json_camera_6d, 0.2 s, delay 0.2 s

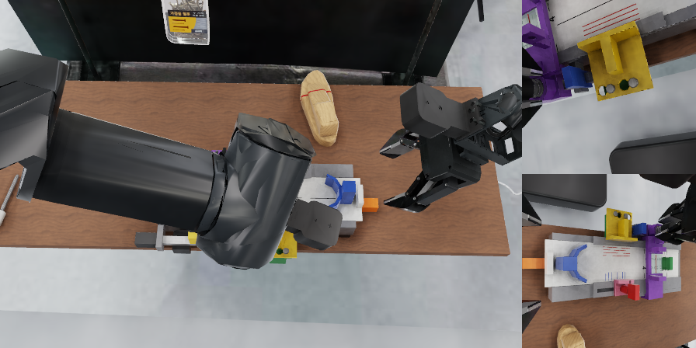R 181 6 792, -58 33 75, 2 -91 42, 71. L -61 79 801, -24 35 91, -27 87 -41, 24. Camera 936, 0 -42 -91
{"right": {"position": [0.181, 0.006, 0.792], "rotation": [-0.816, -0.253, -0.520, 0.016, -0.908, 0.418], "gripper": 0.071}, "left": {"position": [-0.061, 0.079, 0.801], "rotation": [0.934, 0.339, 0.115, -0.267, 0.873, -0.409], "gripper": 0.024}}

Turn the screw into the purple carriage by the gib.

{"right": {"position": [0.181, 0.006, 0.792], "rotation": [-0.815, -0.255, -0.521, 0.017, -0.908, 0.419], "gripper": 0.070}, "left": {"position": [-0.061, 0.079, 0.802], "rotation": [0.934, 0.338, 0.113, -0.266, 0.873, -0.409], "gripper": 0.037}}
